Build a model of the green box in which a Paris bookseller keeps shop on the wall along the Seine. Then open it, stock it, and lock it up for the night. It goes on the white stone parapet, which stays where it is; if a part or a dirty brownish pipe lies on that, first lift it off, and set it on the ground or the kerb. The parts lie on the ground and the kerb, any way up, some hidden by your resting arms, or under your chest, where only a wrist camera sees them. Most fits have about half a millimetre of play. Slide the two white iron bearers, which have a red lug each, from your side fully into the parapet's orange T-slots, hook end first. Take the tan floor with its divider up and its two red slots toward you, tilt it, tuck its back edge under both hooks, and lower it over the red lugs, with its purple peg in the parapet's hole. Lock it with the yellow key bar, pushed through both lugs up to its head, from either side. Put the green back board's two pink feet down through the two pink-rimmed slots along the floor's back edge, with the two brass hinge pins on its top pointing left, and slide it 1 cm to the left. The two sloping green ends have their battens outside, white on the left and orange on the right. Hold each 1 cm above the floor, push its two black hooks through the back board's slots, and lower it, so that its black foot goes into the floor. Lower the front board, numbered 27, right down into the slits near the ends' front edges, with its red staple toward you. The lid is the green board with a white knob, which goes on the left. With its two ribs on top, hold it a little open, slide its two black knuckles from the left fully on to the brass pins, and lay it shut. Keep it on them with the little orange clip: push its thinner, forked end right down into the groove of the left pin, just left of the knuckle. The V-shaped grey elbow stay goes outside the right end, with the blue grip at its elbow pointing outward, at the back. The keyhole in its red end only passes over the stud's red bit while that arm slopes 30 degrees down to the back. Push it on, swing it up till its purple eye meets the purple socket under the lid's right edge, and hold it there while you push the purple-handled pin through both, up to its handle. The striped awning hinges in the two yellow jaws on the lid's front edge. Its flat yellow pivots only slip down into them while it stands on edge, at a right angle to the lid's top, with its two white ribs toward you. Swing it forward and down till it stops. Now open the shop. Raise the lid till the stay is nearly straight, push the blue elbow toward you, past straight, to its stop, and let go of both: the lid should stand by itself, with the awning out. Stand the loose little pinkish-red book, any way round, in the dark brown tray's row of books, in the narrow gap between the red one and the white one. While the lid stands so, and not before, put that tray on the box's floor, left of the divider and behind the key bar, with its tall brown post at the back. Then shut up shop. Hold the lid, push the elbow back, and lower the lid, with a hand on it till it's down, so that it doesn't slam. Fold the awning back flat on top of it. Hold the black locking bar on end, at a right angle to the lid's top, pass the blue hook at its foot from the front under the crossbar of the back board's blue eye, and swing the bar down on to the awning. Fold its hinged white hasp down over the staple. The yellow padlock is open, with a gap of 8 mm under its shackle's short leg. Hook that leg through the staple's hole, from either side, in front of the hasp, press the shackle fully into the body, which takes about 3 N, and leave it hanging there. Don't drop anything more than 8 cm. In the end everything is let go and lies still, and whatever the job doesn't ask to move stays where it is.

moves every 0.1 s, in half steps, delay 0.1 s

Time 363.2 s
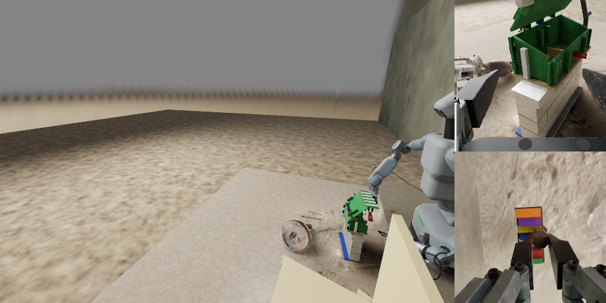C517 R816784704488597478412500547016e871634721 L743726564469515594595507530080e840666490

R472480442500528500490
R475484448499520503490
R474486446497522504490
R471486445498530501490
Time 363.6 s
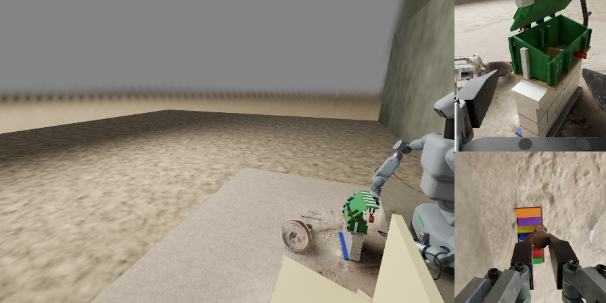C517 R811781695484597481422499562016e873634721 L743726564469515594595507530080e840666490

R476488451498520501490
R471490450499520503490
R467492445501532502490
R475494450496520502490
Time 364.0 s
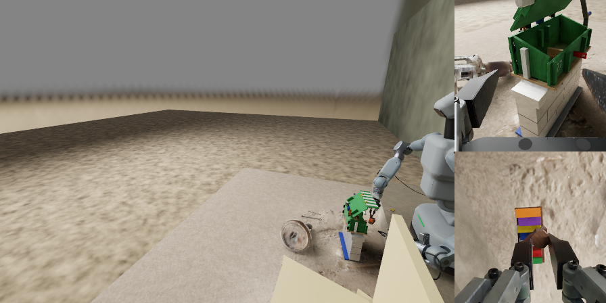C517 R807780686480597485436498576016e874636720 L743726564469515594595507530080e840666490

R475496450496518502490
R469498455500532500490
R462498432498534501490
R463502433498534501490
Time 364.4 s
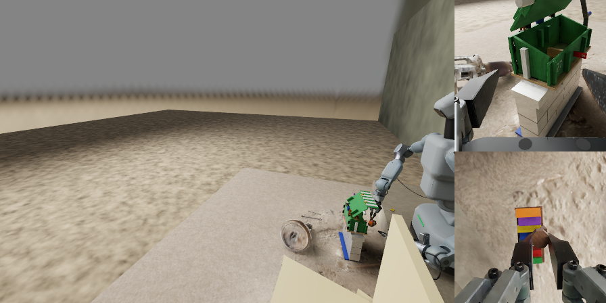C517 R802780676477597489452499588016e874642717 L743726564469515594595507530080e840666490

R467506441499536503490
R467510442499536503490e477542476
R474514446498536501490e471540476
R473514453500534500490
